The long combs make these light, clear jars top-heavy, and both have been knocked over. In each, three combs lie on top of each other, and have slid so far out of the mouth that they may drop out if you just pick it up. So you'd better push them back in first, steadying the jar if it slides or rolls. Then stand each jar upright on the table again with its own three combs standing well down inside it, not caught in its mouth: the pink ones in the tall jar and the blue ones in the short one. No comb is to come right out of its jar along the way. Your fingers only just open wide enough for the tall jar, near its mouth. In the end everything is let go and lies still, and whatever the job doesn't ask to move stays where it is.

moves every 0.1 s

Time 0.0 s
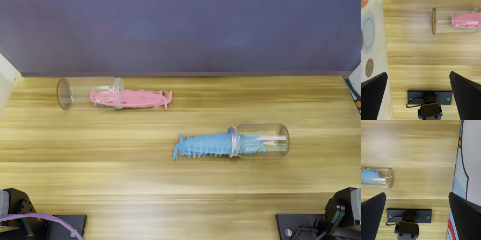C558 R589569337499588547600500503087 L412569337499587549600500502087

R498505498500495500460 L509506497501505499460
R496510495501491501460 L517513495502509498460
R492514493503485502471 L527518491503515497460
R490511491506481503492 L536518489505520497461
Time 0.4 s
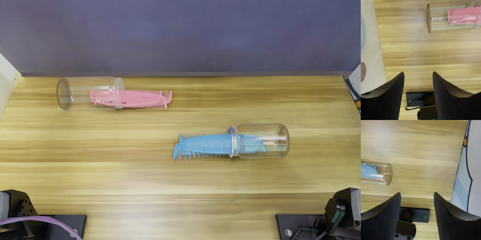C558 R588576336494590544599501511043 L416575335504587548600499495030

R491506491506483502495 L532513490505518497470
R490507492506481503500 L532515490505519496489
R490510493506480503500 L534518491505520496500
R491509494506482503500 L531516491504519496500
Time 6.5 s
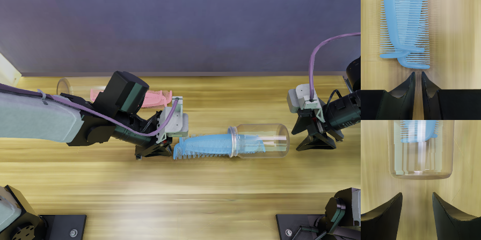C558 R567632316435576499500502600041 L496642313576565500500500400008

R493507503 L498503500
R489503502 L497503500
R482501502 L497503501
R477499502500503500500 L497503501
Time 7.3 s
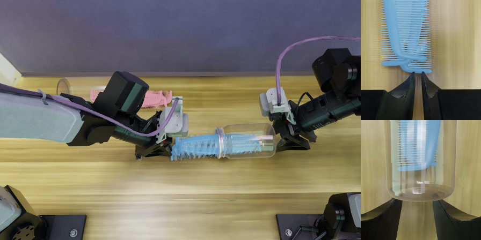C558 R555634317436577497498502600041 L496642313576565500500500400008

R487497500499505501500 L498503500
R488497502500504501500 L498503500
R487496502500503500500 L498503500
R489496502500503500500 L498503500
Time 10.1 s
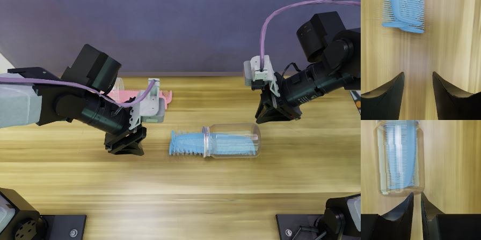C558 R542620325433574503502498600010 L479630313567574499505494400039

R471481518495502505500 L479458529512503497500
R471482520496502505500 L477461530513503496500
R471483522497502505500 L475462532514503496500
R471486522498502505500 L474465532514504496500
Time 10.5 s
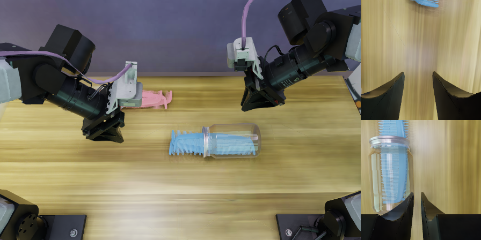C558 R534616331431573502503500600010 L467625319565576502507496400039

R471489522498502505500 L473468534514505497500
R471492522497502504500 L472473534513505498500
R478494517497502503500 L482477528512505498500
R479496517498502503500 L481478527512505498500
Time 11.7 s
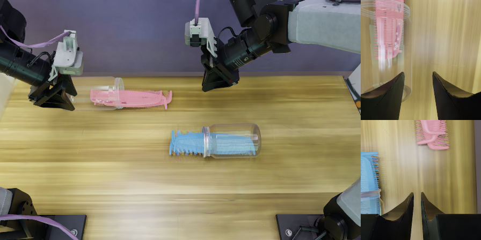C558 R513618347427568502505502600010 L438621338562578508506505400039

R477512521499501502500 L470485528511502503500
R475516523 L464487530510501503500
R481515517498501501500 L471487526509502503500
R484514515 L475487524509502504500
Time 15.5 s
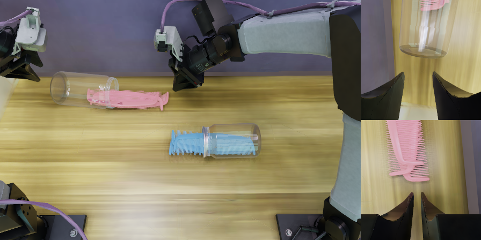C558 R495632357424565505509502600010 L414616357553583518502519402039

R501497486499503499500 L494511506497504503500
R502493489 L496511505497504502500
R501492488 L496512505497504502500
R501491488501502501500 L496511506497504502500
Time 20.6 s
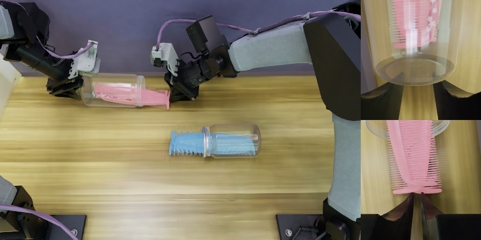C558 R492641355424565507511503599009 L434636356550586511498514401039

L510491501
L507490501
L504491501503499499500
L502491502503499499500
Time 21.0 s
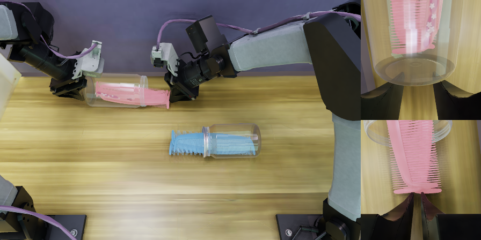C558 R492641355424565507511503599009 L436636356549586511499514401039

L503491502503499499500
L503490502
L502491502
L502494502
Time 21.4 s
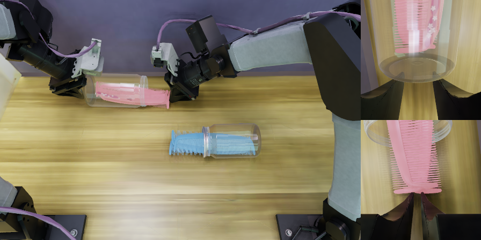C558 R492641355424565507511503599009 L436634356549586513499516401039

L501498501
hold
hold
hold
R508489499500500499540 L498491499500500502540
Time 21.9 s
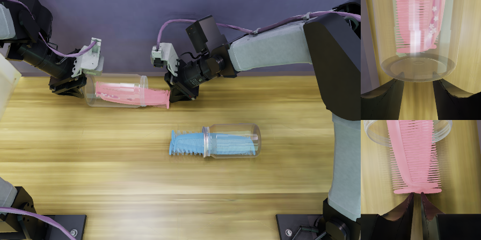C558 R493641354424565506511503599017 L436634356549586514500516401048

R515478498500500499540 L496482499499500506540
R527462494502500496540 L493469500499499511530
R536448495505501493539 L490459506502498516509
R533441492508500491531 L492461509504498517505
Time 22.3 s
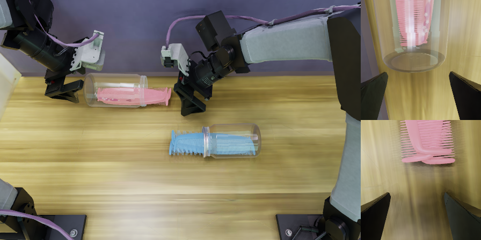C558 R504638349432573501513511599080 L437626354543590511498513401086

R525438492512497491512 L494468508503497517500
R518444495513497493500 L495477506502497515500
R518449496513496491500 L500482505501496515500
R519450493513496489500 L505483505501496515500
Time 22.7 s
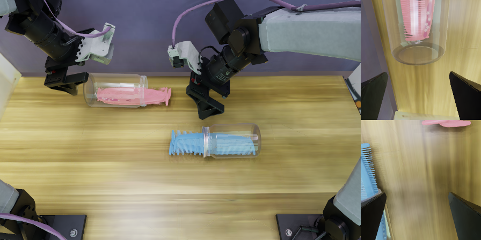C558 R515630342445584498512510599086 L439619354531594511496512401086

R515453495513496491500 L506485505502496514500
R516454494514496490500 L511490505502496514500
R519457489513495488500 L515494505501495515500
R516460490512495490500 L515496505500495513500
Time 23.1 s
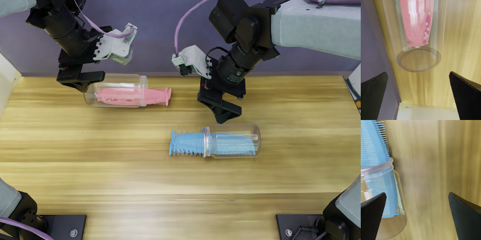C558 R524625336461592498510506599086 L447616353521597512495513401086

R517462491513495489500 L518501506500495514500
R522466487512496487500 L520505506499494515500
R518468489511496489500 L518504506499495513500
R521473487511496488500 L519503507500494513500
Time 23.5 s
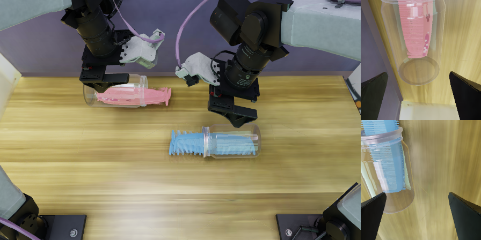C558 R532621331477597501508501600086 L456617353511599510494511401086

R526479482509496486500 L521502507501494514500
R523482482508496487500 L519503507501495513500
R525485482508497487500 L520504507501495514500
R524488483508497487500 L518504508501495514500
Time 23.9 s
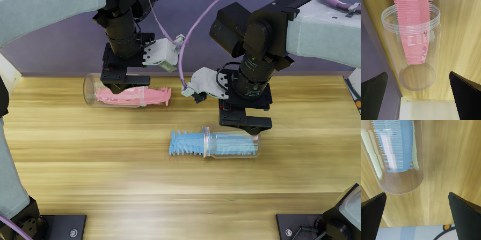C558 R541620324494600502504498600086 L465617352501600508495508400086

R525489482507497487500 L519504509502496513500
R516487489507498492500 L511503509503496510500
R513488491507499494500 L507502509503496509500
R511489491507500496500 L506501509503497509500
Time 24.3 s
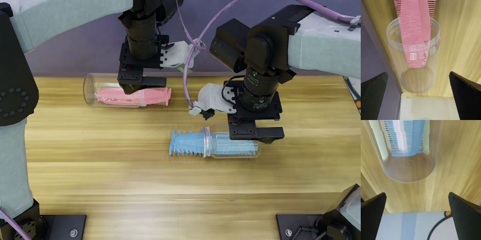C558 R547621320506600503500497600086 L472618352495600508497508400086

R511490490506500496500 L507503508502498509500
R509489491506500497500 L507504507502498508500
R506489493506499498500 L505504508502498508500
R503488495506499499500 L501503508502499507500
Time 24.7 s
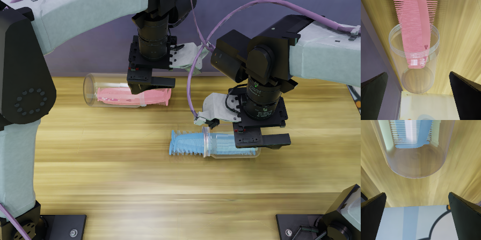C558 R551622318513599504500496600086 L475618352491599508498508400086

R503488495506500500500 L501503508502499506500
R503489494505500500500 L501503507502499506500
R504489493505500499500 L503504508502499507500
R503489494505499499500 L503504507501499507500
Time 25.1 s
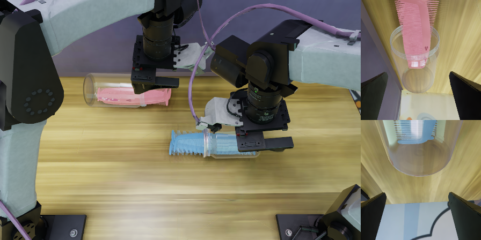C558 R552623316517598504499496600086 L477618352490599508498508400086

R502489496505499501500 L500505507501500506500
R500488497505500502500 L498504508502500506500
R498487498505500503500 L496503508502500505500
R498487499505500503500 L497503508502500505500
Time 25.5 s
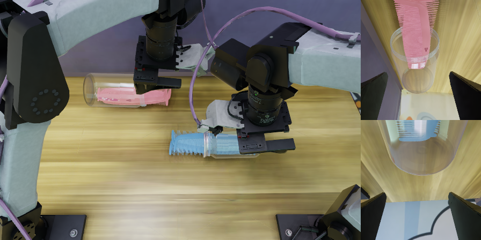C558 R553623316518598505499495600086 L478618352489599508498508400086

R497488499505500503500 L497503507502500505500
R497488499505500503500 L497503507502500505500
R497490499504500503500 L497503505501500504500
R498493500503500502500 L497502504501500503500
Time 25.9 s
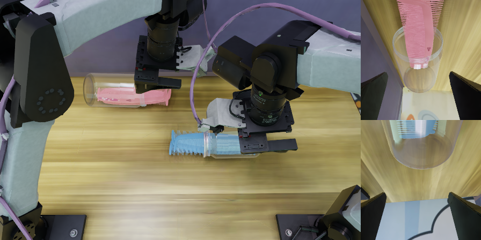C558 R553620315516598508499492600086 L477619354485598509498509400086

R498496501 L499500502
R499498501
hold
hold
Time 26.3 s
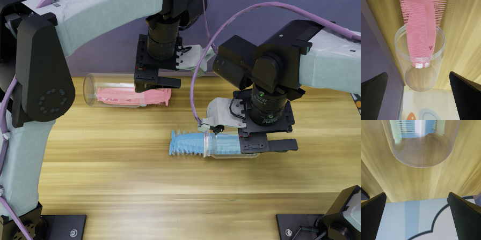C558 R553620315516598509499491600086 L477619354484598510498510401086

hold
L496512502
L492523505499499500500
L490523502
L488524500
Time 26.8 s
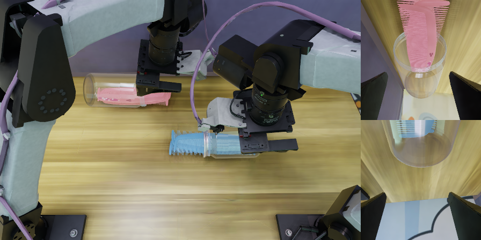C558 R553620315516598509499491600086 L477623355485598511498510401086

L488525502
L487525502
L487520501
L488517501
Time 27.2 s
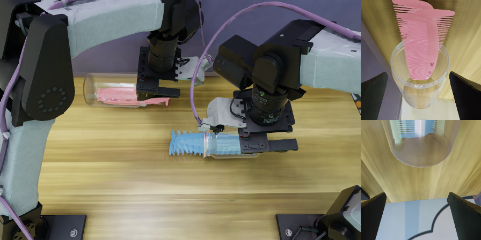C558 R553620315516598509499491600086 L476629355485598511499511401086

L489517501
L489516501
L489516500
L489515500
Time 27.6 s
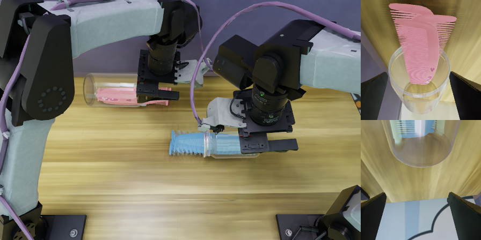C558 R553620315516598509499491600086 L476632356485598511498511401086

L489515500
L489516501
L489514500
L489511500
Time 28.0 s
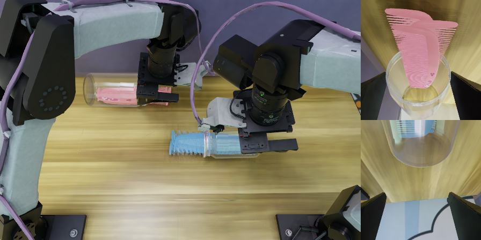C558 R553620315516598509499491600086 L475634356485598511498511401086

L490509500
L491508500
L491507500
L491507500
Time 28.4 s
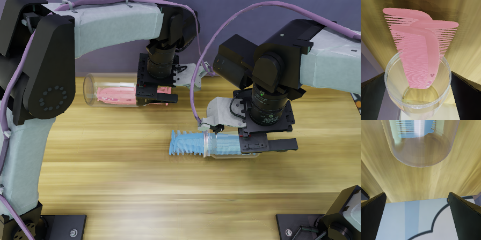C558 R553620315516598509499491600086 L474635356484598510498510400086

L492506500
L496504500
L499502499
hold
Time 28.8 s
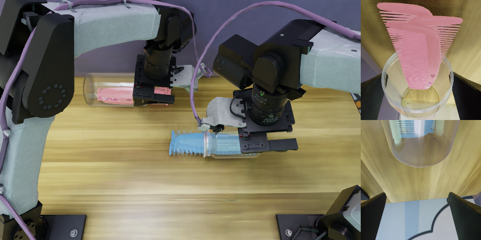C558 R553620315516598509499491600086 L473636356483598509498509400086

hold
hold
hold
L500499500501500500460
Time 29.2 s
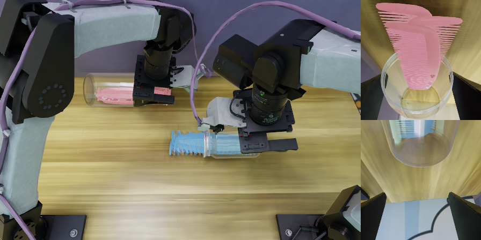C558 R553620315516598509499491600086 L473636356483598509498509400086

L500499500501500500460
L500499500500499500460
L500499499500500500460
L500499500500500499460
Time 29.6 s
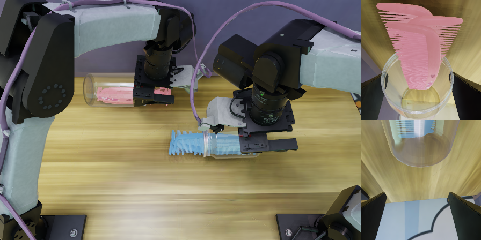C558 R553620315516598509499491600086 L473636356483598509498509400085

L499490500501499495490
L498480500502498491490
L496469500503496484490
L497459501505495477490
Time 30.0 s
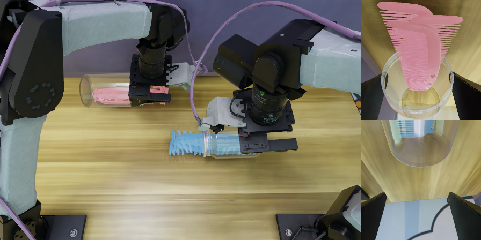C558 R553620315516598509499491600086 L471634356490599509502510400085

L499454502507495473490
L500454501507496473490
L501458499506497473490
L501463498505497473490
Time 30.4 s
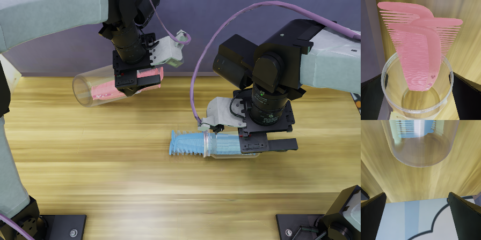C558 R553620315516598509499491600086 L468624357515597517513515402085

L501465498505497473490
L501465498506497472490
L502465497506498472490
L503465496506498472490
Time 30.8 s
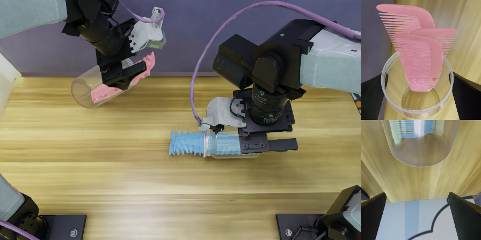C558 R553620315516598509499491600086 L466618358538589524523516404085

L504467496506497472490
L504468496506497471490
L503470495505497471490
L503471494505498471490
